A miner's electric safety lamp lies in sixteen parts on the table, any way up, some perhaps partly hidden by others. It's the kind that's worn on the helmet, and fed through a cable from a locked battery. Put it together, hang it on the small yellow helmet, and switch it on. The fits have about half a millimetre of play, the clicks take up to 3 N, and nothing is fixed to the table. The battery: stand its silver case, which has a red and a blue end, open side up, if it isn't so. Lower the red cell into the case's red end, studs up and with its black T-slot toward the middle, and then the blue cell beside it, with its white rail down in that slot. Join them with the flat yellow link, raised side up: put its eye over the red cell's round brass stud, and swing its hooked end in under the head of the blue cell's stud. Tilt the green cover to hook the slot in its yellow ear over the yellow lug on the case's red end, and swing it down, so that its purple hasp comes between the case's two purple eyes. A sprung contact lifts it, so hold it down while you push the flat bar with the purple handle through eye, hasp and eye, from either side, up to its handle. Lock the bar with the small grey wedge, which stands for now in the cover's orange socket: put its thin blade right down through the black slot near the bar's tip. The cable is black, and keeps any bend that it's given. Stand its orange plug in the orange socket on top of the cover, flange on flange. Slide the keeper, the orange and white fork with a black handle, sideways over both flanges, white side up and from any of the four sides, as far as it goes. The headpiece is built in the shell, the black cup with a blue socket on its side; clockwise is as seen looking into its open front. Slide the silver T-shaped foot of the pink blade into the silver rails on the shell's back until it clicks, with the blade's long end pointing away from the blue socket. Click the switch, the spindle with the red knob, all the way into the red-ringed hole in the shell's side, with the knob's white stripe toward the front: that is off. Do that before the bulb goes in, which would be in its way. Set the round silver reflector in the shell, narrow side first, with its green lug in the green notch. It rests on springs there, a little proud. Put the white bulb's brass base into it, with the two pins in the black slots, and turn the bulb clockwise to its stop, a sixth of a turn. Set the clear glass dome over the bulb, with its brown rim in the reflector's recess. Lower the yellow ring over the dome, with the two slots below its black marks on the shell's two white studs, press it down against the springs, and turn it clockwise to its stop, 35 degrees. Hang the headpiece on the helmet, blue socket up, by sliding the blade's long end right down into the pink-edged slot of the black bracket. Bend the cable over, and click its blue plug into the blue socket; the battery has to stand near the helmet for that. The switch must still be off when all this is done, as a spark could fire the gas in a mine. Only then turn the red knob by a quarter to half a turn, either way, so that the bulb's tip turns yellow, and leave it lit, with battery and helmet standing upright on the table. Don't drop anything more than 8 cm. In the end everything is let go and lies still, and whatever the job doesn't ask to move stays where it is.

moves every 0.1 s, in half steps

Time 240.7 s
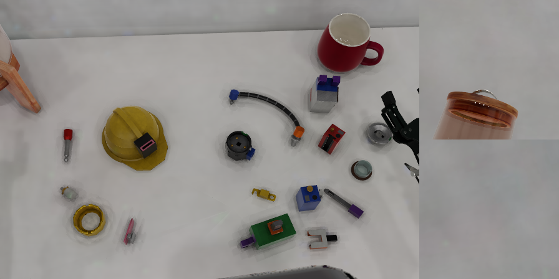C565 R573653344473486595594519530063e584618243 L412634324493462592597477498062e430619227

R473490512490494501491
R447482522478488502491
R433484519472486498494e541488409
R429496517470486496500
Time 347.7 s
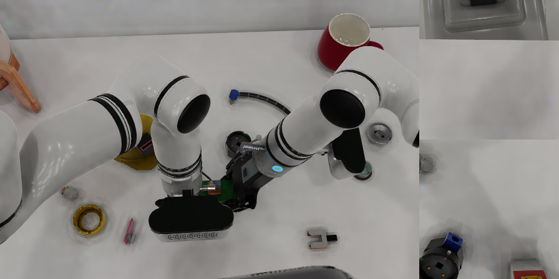C565 R504681311463593498505500400037e579594284 L489687299501599486400500494013e454583278

R500502498500500498517 L500500502500500500517
R498500500500500500513 L500500502500500500514
R496496502
R496496502
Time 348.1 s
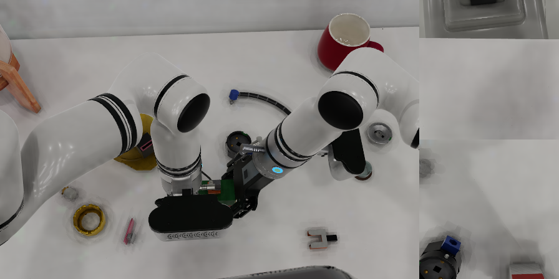C565 R505682311463593498505500400051e579594284 L489687299501599486400500494028e454583278

R496496502
hold
R508478501 L498472504
R516458501 L498446506
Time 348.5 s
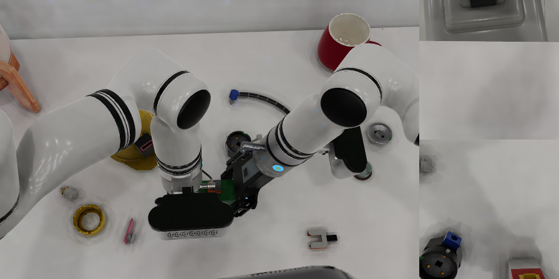C565 R505678311463593498505500400051e579593285 L489684299501599486400500494028e452581278

R516442503500500498474 L475438512
R510438503500500498474 L449442512
R492436503502498498484 L431454511
R486442501502498496500 L428464507
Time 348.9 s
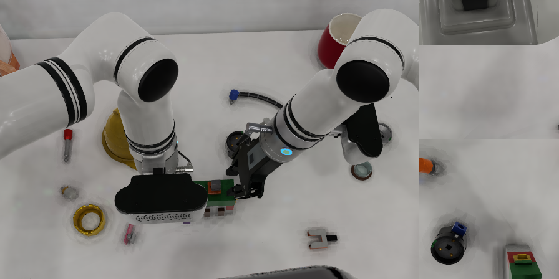C565 R505666311464593498504499400027e581587288 L480673301501599486400500495028e442574280

R480442499502498496500 L428468505
R488464501 L454480503
R478474500502498494500 L454480503
R466474499499500490500 L444474502
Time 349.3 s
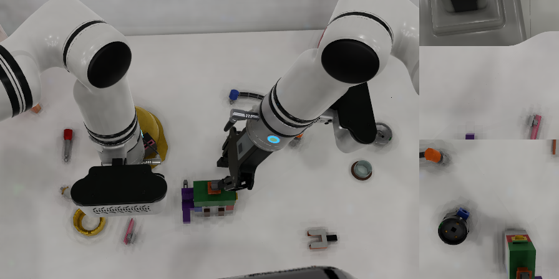C565 R501659311467595498504500400027e577582291 L469668302501599486400500495028e432570279

R452468496501496490500 L428470505
R470482496502498494500 L454480503
R478506496500498496500 L454480501
R484524497500500494500 L450476502
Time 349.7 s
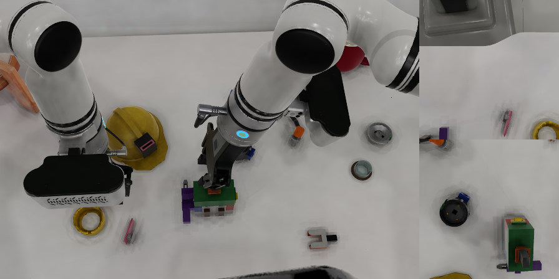C565 R495657311471596498505500400027e568579294 L459663303501599486400500495028e425567277

R480524497 L442476504
R482520497500498496500 L454480501
R492512499 L474488498
R496504498 L478490500
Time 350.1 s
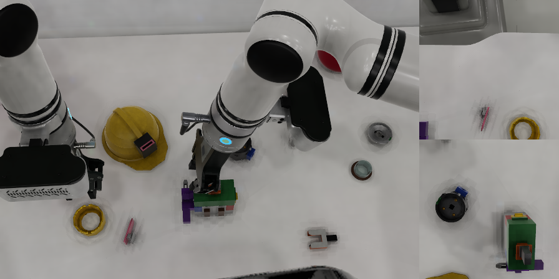C565 R492660310473596498505499400027e563580294 L451660303501599486400500495028e419564275

L478490500
L474490500
L480492499
L484494499
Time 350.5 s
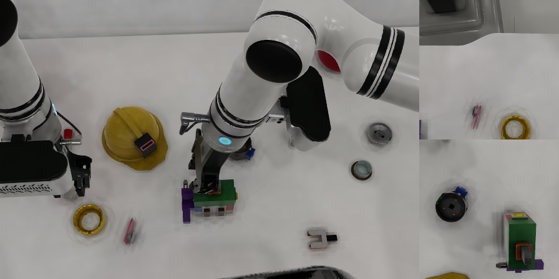C565 R492660310473596498505499400027e563580294 L447658304501599486400500495028e417563274

L484494499
L484494499
L484494499
L488496499
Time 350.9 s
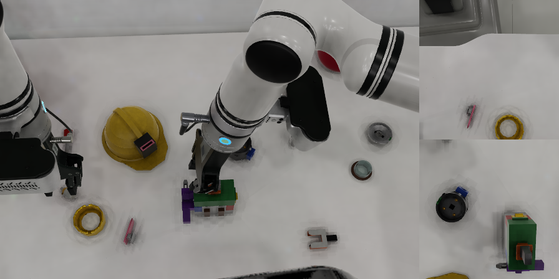C565 R492660310474596498506500400027e563580294 L445657304501599486400500495028e416562273

L494498498
hold
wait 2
R506504502
R510508501
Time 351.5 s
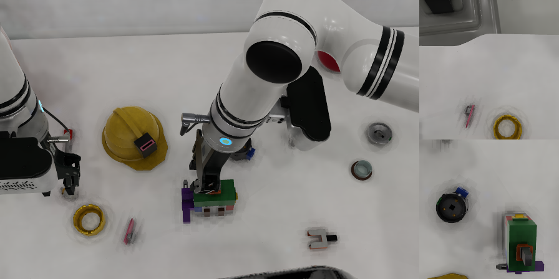C565 R493661310474597498506500400027e563580294 L444657304501599486400500495028e416562273

R510508501
R510506501
R510506503
R510506503
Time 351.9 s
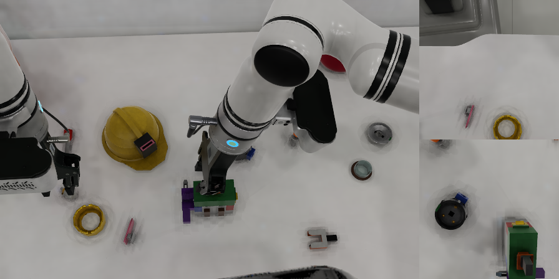C565 R494662310474597498506499400027e565581293 L444657304501599486400500494028e416562273

R510506503
R510508503
R510506503
R508508501498502500500
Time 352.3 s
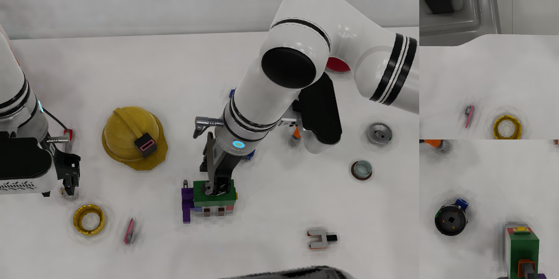C565 R496663311474597498506499400027e566582293 L444657304501599486400500494028e416562273

R510510501
R508508499
R506510500
R504512502
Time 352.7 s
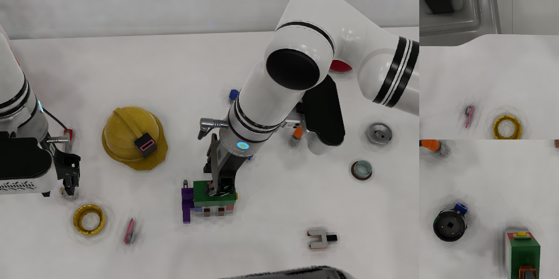C565 R498665311474597497506499400027e567583293 L444657304501599486400500494028e416562273

R504512502
R500512500
R498514498
R498512498
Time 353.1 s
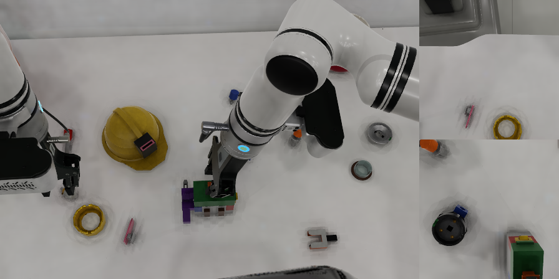C565 R498668311474597497505499400027e567584292 L444657304501599486400500494028e416562273

R496510498
R496512500
R498512500
R498506500
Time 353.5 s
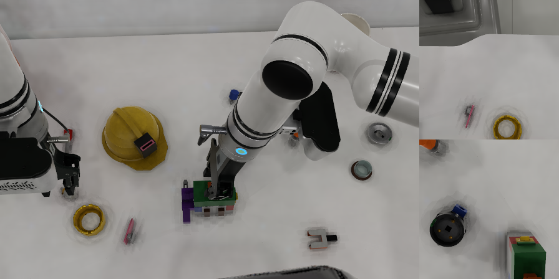C565 R497670311474597497505499400027e566585292 L444657304501599486400500494028e416562273

R500502500
R500500500500500502474
R500500500500500502474
R500500500500502500486
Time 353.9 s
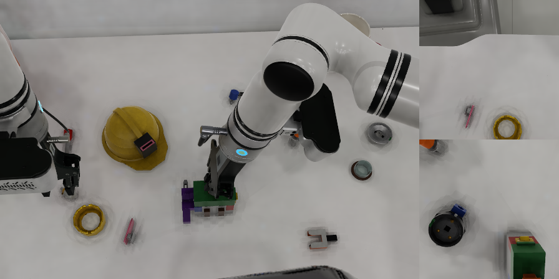C565 R497670311474596497505499400007e567585292 L444657304501599486400500494028e416562273

R500500500500502500494
R500500500500500500494
R500500500500500500494
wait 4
R500476500 L492518523508494501500
R498450500 L481534548516490501500
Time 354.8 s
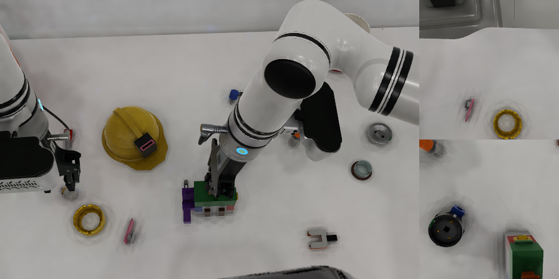C565 R497667311474596497504498400007e567584292 L443659307501600490400500492028e415563273

R490440505 L476544556522488500500
R486444505 L476544554522486500500
R484448505 L477540548520488501500
R469476510 L476538552522488500500
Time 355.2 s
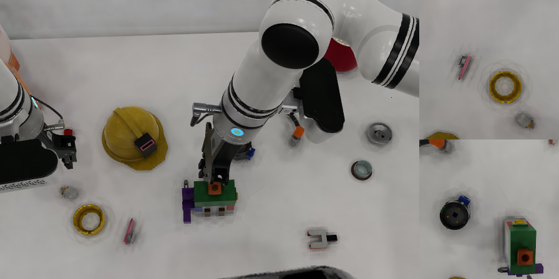C565 R495657312474597497504499400007e564578294 L439667319501600507402502482028e413567270

R455504517502498500494 L474538556524490498500
R455514511 L479532546520492499500
R466536507 L477532548522490498500
R476560504 L476534556526490498500
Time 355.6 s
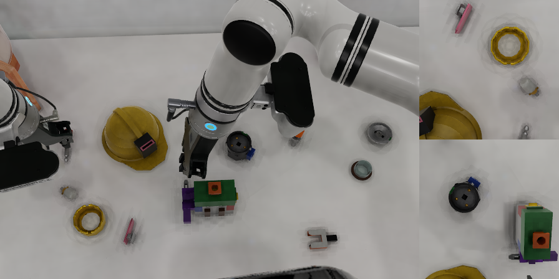C565 R488662315474597498505500400007e556579293 L434673330502597524403508476028e410571267

R484554499 L479528540520492499500
R488546497 L481526542524494496500
R490546503 L480526556532494494500
R494548500 L484526549533496491500
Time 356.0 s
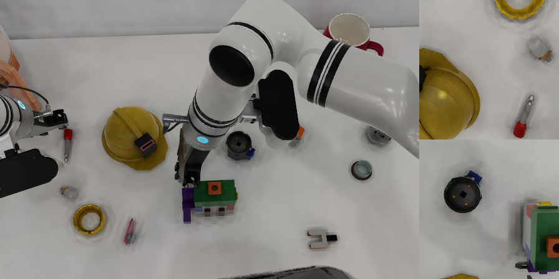C565 R485672316474597498506500400007e552583291 L430677341504590543405517473028e407578263

R496546498 L489520543533496491500
R498528496 L500516532533500489500
R498510496 L510512525533504487500
L523506512531506484500
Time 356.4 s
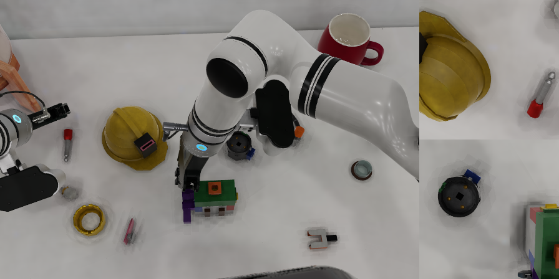C565 R485676316474597498505499400007e550586290 L431679348511576564407531479028e404587254

L530502500529508482500
L543498483526512478500
L552496470524514478500
L553494460521516480500
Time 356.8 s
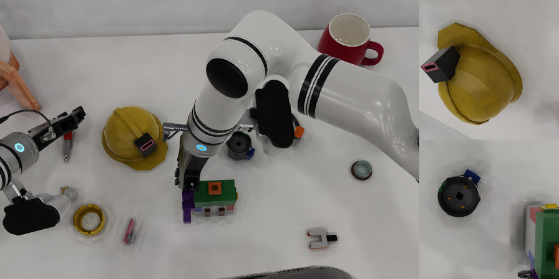C565 R485677316474597498505499400007e550586290 L440677345527560575412547495028e403594244

L559492454516516479500
L545492463511512483500
L541492461509512485500
L547490454509514485500
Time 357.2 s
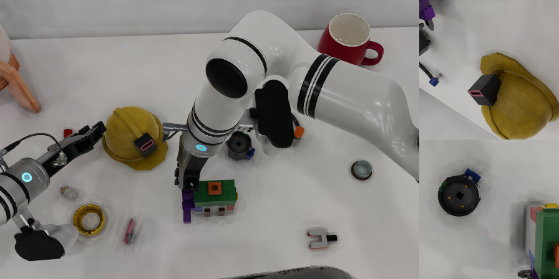C565 R485677316474597498505499400008e550586290 L451675337542549577419558508028e402596239

L546492450509514485500
L544490451507514485500
L540492451503512486500
L533494457503510490500
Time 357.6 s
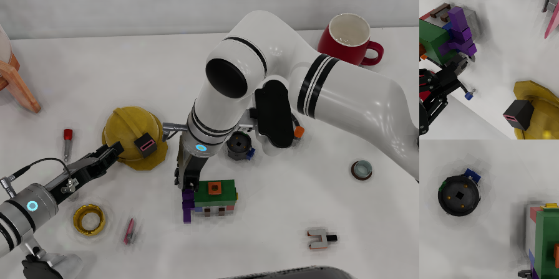C565 R485677316474597498505499400008e550585290 L459673327553541574426565517028e401597236

L528494466503510492500
L519498481502506496500
Re502490506 L513498485500504496500
Re502490506 L517496483500504494500
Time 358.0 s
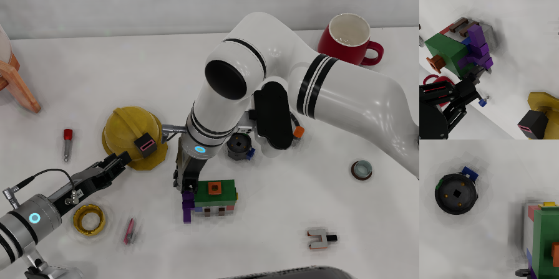C565 R485677315474596498506499400008e550585290 L463672323558538572430568521028e401598235

R502498506 L517498481502506496500e503508486
R504502502 L513498483e503510486
R504502500 L511502485502504498500
L511498487
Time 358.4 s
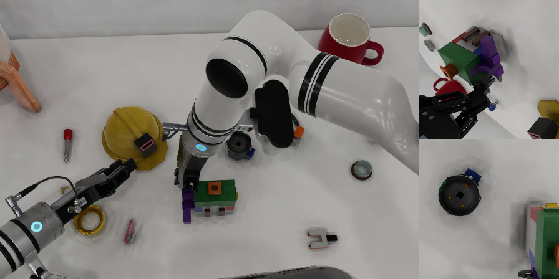C565 R485677316474597498506499400008e550584290 L465671320561535571432570523028e401599233

L511500487500504498500
L511498487500504496500
L505500492
hold
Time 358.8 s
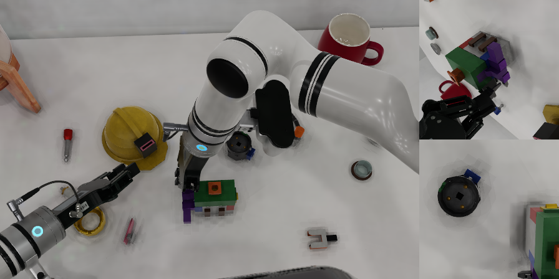C565 R485677316474597498505499400008e550584290 L466671318562534570434571524028e402599232

hold
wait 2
Le508516475
Le518532450
L500508494e528540442
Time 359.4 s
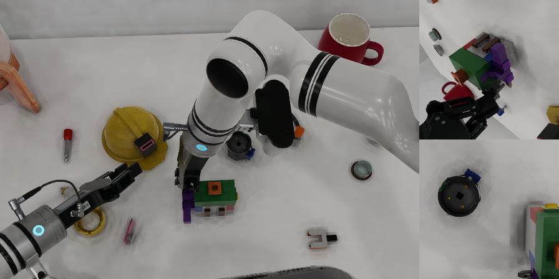C565 R485677316474597498505499400008e550584290 L468670318564534569435571526028e403602228

L496506500e536542445
L486508505498492500500e546546444
L479506508498488498500e558550442
L471500516498486496500e572556440
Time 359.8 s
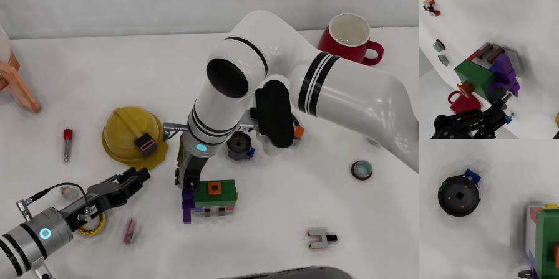C565 R485677316474597498505499400008e550584290 L471670316567533566435569531028e408607222

L467504514496484496500e588562443
L461512515494484496500e586556449
L455520511490482499500e573546456
L449526510488480499500e559536463
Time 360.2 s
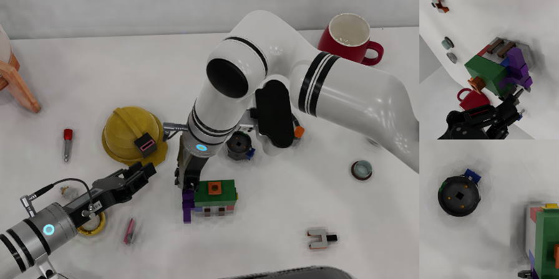C565 R485677316474597498505499400008e550584290 L473668317569531566436569534028e414612219

L446530508488480501500
L446528508488480501500
L447520512490478499500e524512478
L447518514490480499500e525512480
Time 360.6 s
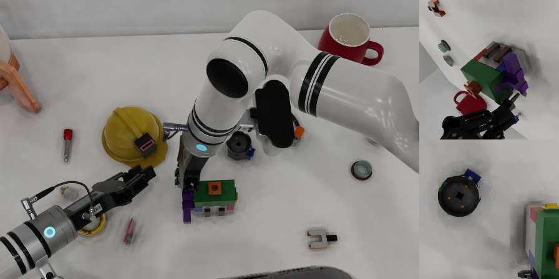C565 R485677316474597498505499400008e550584290 L473669316568532566435569533028e417614217

L449518514490480497500
L447518514490480499500
L447518514490480499500
L463510509494486498500
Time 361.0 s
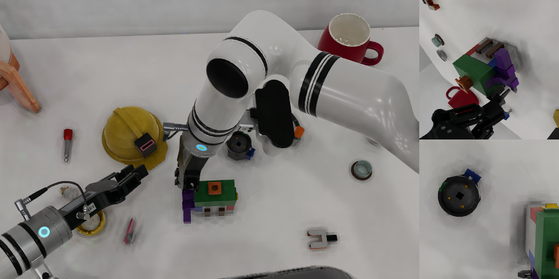C565 R485677316474597498505499400008e550584290 L469670318565533569434570528028e419615216

L474508506496490498500
L484506503496494500500
L490502503
L494500502
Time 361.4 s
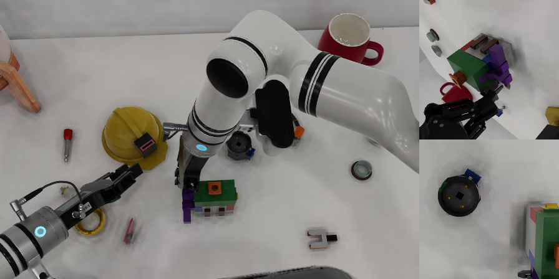C565 R485677316474597498505499400008e550584290 L467671318563535570434571525028e420615215

L494502500
hold
hold
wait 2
R498502498502500502493
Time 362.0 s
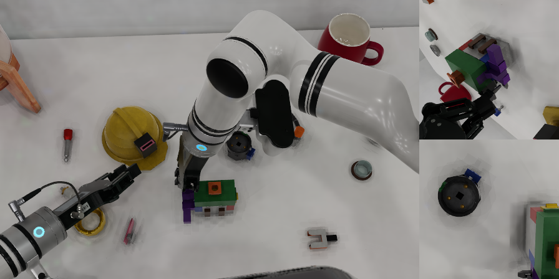C565 R485676316474596498505500400008e550584290 L467671318562535570433571524028e420615215

R496504498
R500506500
R502504500
hold
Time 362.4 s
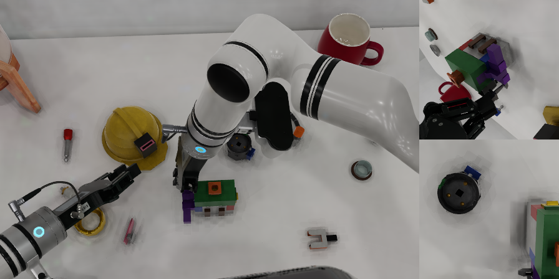C565 R484677316473596499505500400008e551585290 L467671318562535570433571524028e420615215

R502502500498500502493
R502504500
R502504502
R500506502
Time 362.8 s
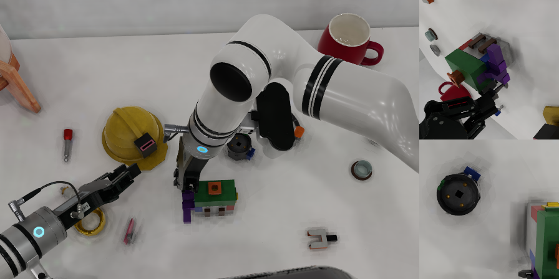C565 R485677316472596498505500400008e551585290 L467671318562535570433571524028e420615215

R498506500
R498506498
R498506500
R498506500
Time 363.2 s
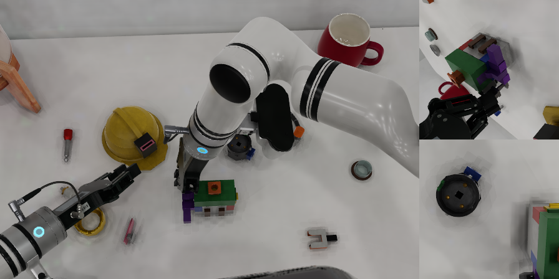C565 R485679316472596498505500400008e551586290 L467671318562535570433571524028e420615215

R498506500
R498506500
R498508500
R498508500
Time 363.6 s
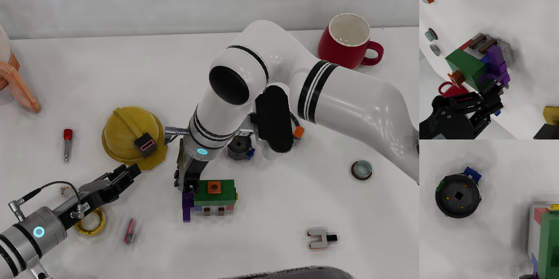C565 R485680316472596498505500400008e550586290 L467671318562535570433571524028e420615215

R498508500
R498506500e496494502
R498506500e498492502
R500504502
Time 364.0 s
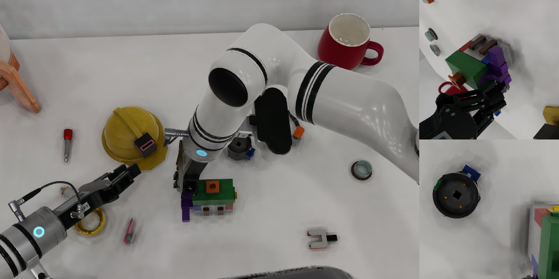C565 R484681316472596498505499400008e549585290 L467671318562535570433571524028e420615215

R500500500
hold
hold
hold
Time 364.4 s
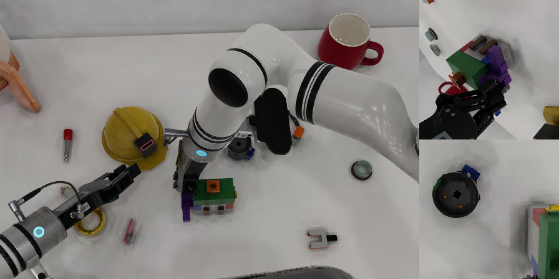C565 R484681316472596498505500400008e549585290 L467671318562535570433571524028e420615215

hold
R500500502
R498500504500498498493
R498500504
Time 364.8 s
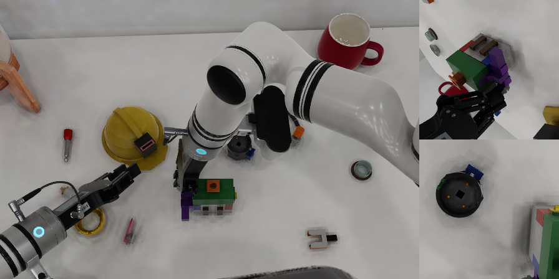C565 R484681317473596498506500400008e548585290 L467671318562535570433571524028e420615215

R498500502
R500502500
R500504500
R498506498
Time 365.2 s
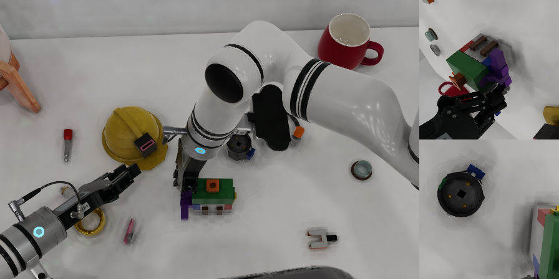C565 R484681317473596498506499400008e548585290 L467671318562535570433571524028e420615215

R500508498
R500500500
R500500500
hold
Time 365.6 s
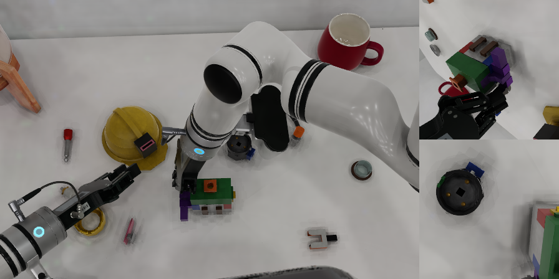C565 R484681317473596498506499400007e547585289 L467671318562535570433571524028e420615215

hold
hold
hold
R500500500500500502517
R500500500500500502517
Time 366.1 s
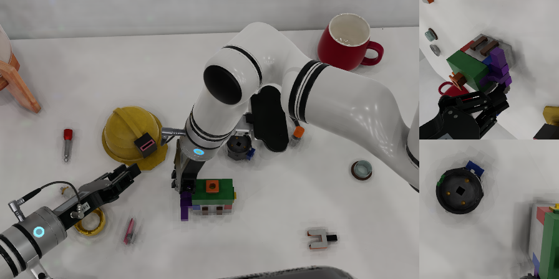C565 R484681316472596498506500400015e547585289 L467671318562535570433571524028e420615215

R500500500500500500513
hold
hold
hold
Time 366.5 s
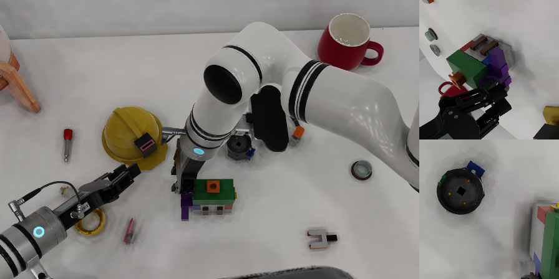C565 R483681317472596498506500400023e548585290 L467671318562535570433571524028e420615215

hold
R508476499 L486488525506494504500
R516450501 L472478550513488507500
R515460507 L479480540510492505500
R519466515500506498513 L483480539508492505500
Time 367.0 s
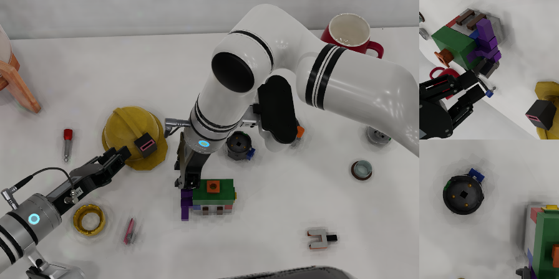C565 R486674316473596498505499400025e552582292 L462668325556533576429566524028e421616216

R521462516500514498513 L472476550513488509500
R524454524500516498508 L468470561515488511500
R517470517500508498500 L483482539508492505500
R522480520500514496500 L479484538507492508500
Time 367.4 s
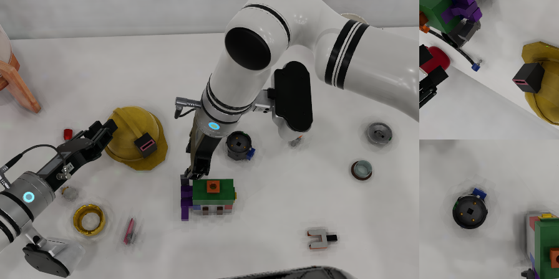C565 R490668320475597500496498400035e556578294 L456664335548530582423560523028e422616219

R526482522500522496500 L465482547509486511500
R532480532502524496500 L458474559511484513500
R524488522502514496500 L479484538507492508500
R526498522500514496500 L475488536505490508500
